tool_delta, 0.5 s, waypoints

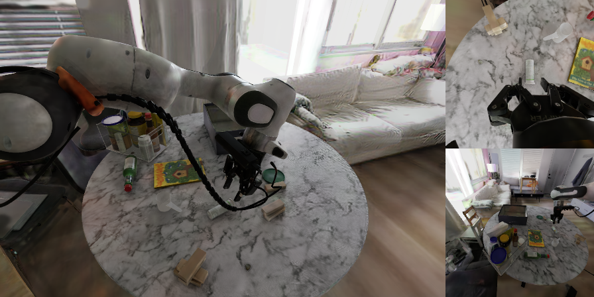R 32 492 472, -36 91 -19, -54 -4 84, 56. Camera 573, 0 57 82, 100 -1 0

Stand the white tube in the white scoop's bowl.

R491504511503500505499
